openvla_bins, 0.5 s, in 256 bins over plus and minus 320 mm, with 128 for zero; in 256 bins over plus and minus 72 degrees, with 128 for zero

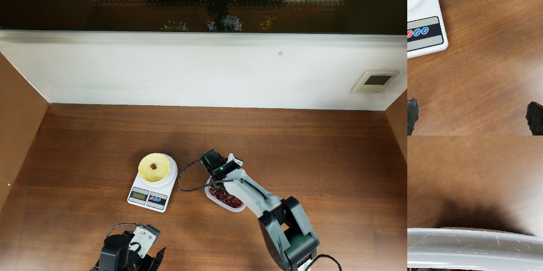R 86 187 932, 15 27 95, 90 36 -24, 24. L -162 328 741, 33 -9 94, 87 43 -26, 90. Camera 941, 0 -50 -87

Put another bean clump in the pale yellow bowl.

128 128 128 128 128 128 66 128 128 128 128 128 128 242
